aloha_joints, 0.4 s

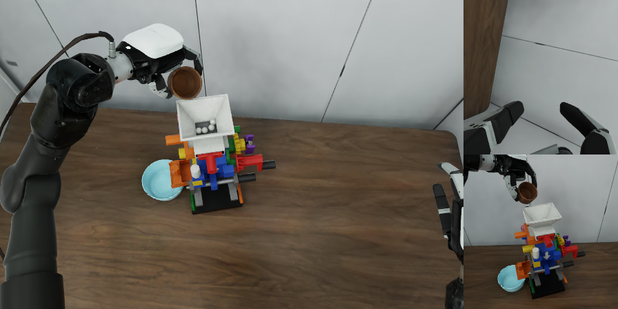R joints 8 -60 -24 -28 -30 5 -11, 392 -408 375, 90 11 -43, 39 24 89, 39, tips -6 126 182, -7 184 178, -16 123 108, -30 128 112, -51 130 118. L joints -82 35 -25 12 22 14 -65, 552 78 389, -11 -29 -95, 68 -72 14, 63, tips 52 120 170, 48 202 164, 39 129 100, 54 131 101, 76 130 103. Camera 102 -56 1005, 44 4 -90, 8 -100 0
[-1.431, 0.613, -0.445, 0.210, 0.380, 0.253, -1.129, 0.64, 0.052, 0.120, 0.170, 0.048, 0.202, 0.164, 0.039, 0.129, 0.100, 0.054, 0.131, 0.101, 0.076, 0.130, 0.103, 0.141, -1.042, -0.419, -0.482, -0.527, 0.087, -0.200, 0.40, -0.006, 0.126, 0.182, -0.007, 0.184, 0.178, -0.016, 0.123, 0.108, -0.030, 0.128, 0.112, -0.051, 0.130, 0.118]

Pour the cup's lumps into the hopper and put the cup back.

[-1.436, 0.614, -0.443, 0.211, 0.369, 0.255, -1.125, 0.17, 0.052, 0.119, 0.170, 0.048, 0.202, 0.164, 0.039, 0.129, 0.100, 0.054, 0.131, 0.101, 0.076, 0.130, 0.103, 0.141, -1.042, -0.419, -0.482, -0.527, 0.087, -0.200, 0.46, -0.006, 0.127, 0.182, -0.007, 0.183, 0.178, -0.016, 0.123, 0.108, -0.030, 0.128, 0.112, -0.051, 0.130, 0.118]
